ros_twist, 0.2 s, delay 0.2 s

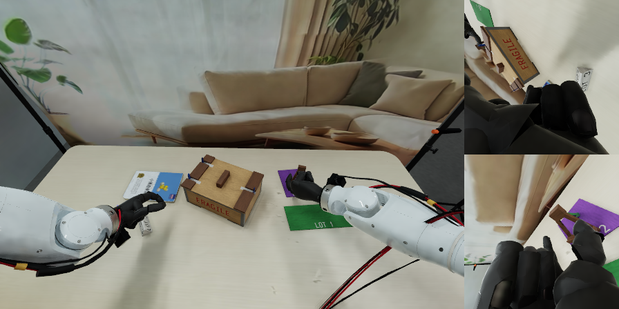R 575 -255 112, 80 -26 -54, -32 -95 -2, 55, tips -20 -119 200, -17 -185 197, -20 -127 109, -5 -129 101, 11 -125 93. L 413 213 134, 21 -90 -38, 61 42 -67, 88, tips -59 78 190, -52 181 194, -33 122 110, -15 126 104, -3 128 97. Camera 82 -11 704, 72 1 -70, 0 -100 -1

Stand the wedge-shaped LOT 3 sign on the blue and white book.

right_twist: {linear: {x: 0.000, y: -0.002, z: 0.000}, angular: {x: 0.00, y: 0.00, z: 0.00}}
right_gripper: {position: 0.058}
right_thumb: {thumb_x: 0.000, thumb_y: 0.000, thumb_z: 0.000}
right_index: {index_x: 0.000, index_y: 0.000, index_z: 0.000}
right_middle: {middle_x: 0.000, middle_y: 0.000, middle_z: 0.000}
right_ring: {ring_x: 0.000, ring_y: 0.000, ring_z: 0.000}
right_little: {little_x: 0.000, little_y: 0.000, little_z: 0.000}
left_twist: {linear: {x: 0.009, y: 0.089, z: -0.051}, angular: {x: 0.58, y: -0.23, z: -0.31}}
left_gripper: {position: 0.091}
left_thumb: {thumb_x: 0.000, thumb_y: 0.000, thumb_z: 0.000}
left_index: {index_x: 0.000, index_y: 0.000, index_z: 0.000}
left_middle: {middle_x: 0.000, middle_y: 0.000, middle_z: 0.000}
left_ring: {ring_x: 0.000, ring_y: 0.000, ring_z: 0.000}
left_little: {little_x: 0.000, little_y: 0.000, little_z: 0.000}
